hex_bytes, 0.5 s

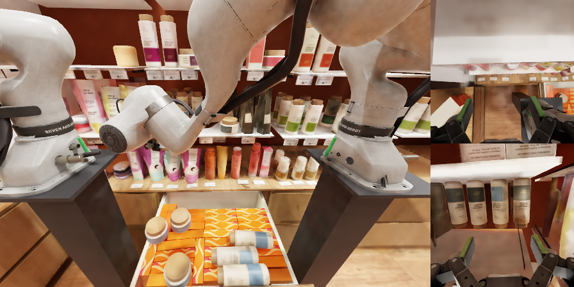R -195 191 632, 8 13 99, -100 0 8, 91. L -700 -105 547, 0 87 49, 100 -2 4, 91. Camera 851, 1 46 89, 100 -1 0

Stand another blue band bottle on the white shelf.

9E870C5F36AF95763100E800800800800800800000
